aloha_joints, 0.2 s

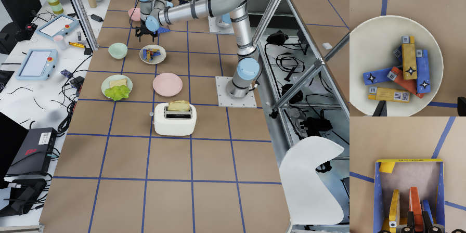R joints 83 -86 125 -143 -83 -207, 518 -272 127, 25 9 -96, -35 94 0, 12. L joints -107 -121 -85 -60 92 243, 623 47 119, 8 1 -100, 98 16 8, 87. Camera 456 1138 999, -4 -49 -87, -100 -1 5
[-1.874, -2.107, -1.484, -1.039, 1.613, 4.247, 1.00, 1.447, -1.494, 2.173, -2.500, -1.449, -3.607, 0.14]

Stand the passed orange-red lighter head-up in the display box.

[-1.861, -2.133, -1.489, -0.970, 1.639, 4.263, 1.00, 1.446, -1.444, 2.201, -2.575, -1.446, -3.606, 0.00]
